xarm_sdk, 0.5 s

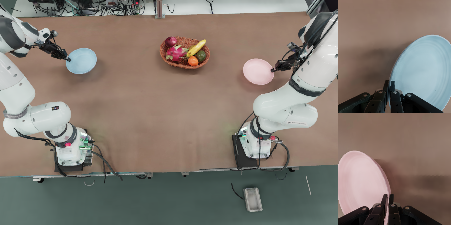R 391 -721 82, 4 51 -86, -1 -86 -52, 4. L 521 613 80, -5 -49 -87, -14 -86 49, 3. Camera -301 -8 1137, 37 -2 -93, -4 -100 1
right.set_servo_cartesian([391.2, -720.9, 81.9, -148.9, -2.0, -1.7])
right.set_gripper_position(39)
left.set_servo_cartesian([521.0, 613.3, 79.7, 150.7, -1.5, -8.3])
left.set_gripper_position(30)

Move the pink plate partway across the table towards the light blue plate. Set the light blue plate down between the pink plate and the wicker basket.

right.set_gripper_position(0)
left.set_servo_cartesian([511.9, 612.8, 85.0, 151.1, 0.0, -8.3])
left.set_gripper_position(3)
